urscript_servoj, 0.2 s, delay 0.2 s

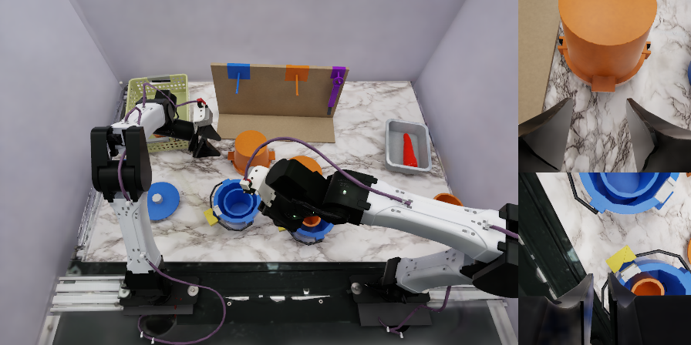R joints 65 79 70 -46 0 -1, 137 -4 188, 23 51 -83, 91 -41 -1, 15. L joints 0 125 92 -52 67 82, 420 170 92, 3 -92 -40, -100 -5 4, 57. Camera -109 44 852, 49 -1 -87, -1 -100 0
servoj([1.1366, 1.3810, 1.2169, -0.8044, 0.0043, -0.0089]) # right
rq_move(211) # right
servoj([0.0009, 2.1754, 1.6097, -0.9130, 1.1712, 1.4298]) # left
rq_move(91) # left

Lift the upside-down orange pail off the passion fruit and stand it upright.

rq_move(215) # right
servoj([-0.0196, 2.2178, 1.5973, -0.8997, 1.1442, 1.5019]) # left
rq_move(94) # left
